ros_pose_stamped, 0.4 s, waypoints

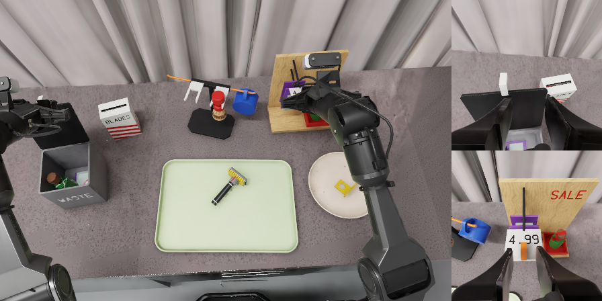R 450 -201 279, 75 4 -66, 5 -100 0, 23. L 423 386 287, 75 4 -66, 6 -100 1, 34. Camera 17 -8 848, 46 0 -89, -3 -100 -2
right_pose: {position: {x: 0.4495, y: -0.2010, z: 0.2793}, orientation: {x: -0.911, y: -0.023, z: -0.411, w: 0.012}}
right_gripper: {position: 0.0229}
left_pose: {position: {x: 0.4232, y: 0.3856, z: 0.2873}, orientation: {x: -0.911, y: -0.028, z: -0.412, w: 0.009}}
left_gripper: {position: 0.0342}

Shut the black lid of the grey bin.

right_pose: {position: {x: 0.4494, y: -0.2011, z: 0.2792}, orientation: {x: -0.912, y: -0.024, z: -0.410, w: 0.012}}
right_gripper: {position: 0.0228}
left_pose: {position: {x: 0.4300, y: 0.4093, z: 0.2959}, orientation: {x: -0.897, y: -0.062, z: -0.435, w: 0.034}}
left_gripper: {position: 0.0337}
